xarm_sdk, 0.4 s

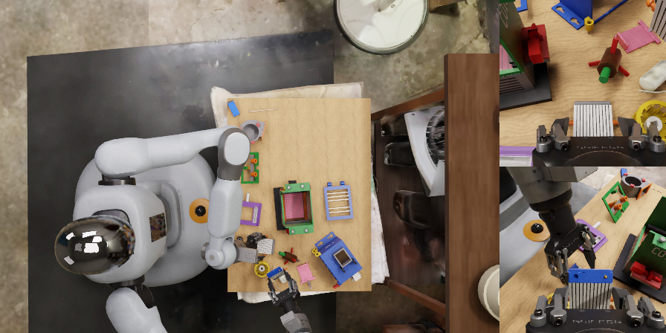R 437 -230 174, -18 64 -75, 90 41 14, 54. L 412 -152 44, 51 -11 -85, -23 -97 -1, 65. Camera 343 132 1992, 2 1 -100, 99 -12 2
right.set_servo_cartesian([436.5, -229.7, 174.1, 169.4, -40.4, 121.6])
right.set_gripper_position(449)
left.set_servo_cartesian([412.0, -151.6, 43.8, -179.4, -31.3, -13.4])
left.set_gripper_position(544)

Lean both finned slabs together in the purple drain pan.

right.set_servo_cartesian([446.9, -179.6, 245.8, 161.9, -46.9, 128.4])
right.set_gripper_position(105)
left.set_servo_cartesian([413.5, -136.9, 101.1, -179.6, -41.4, -25.4])
left.set_gripper_position(588)
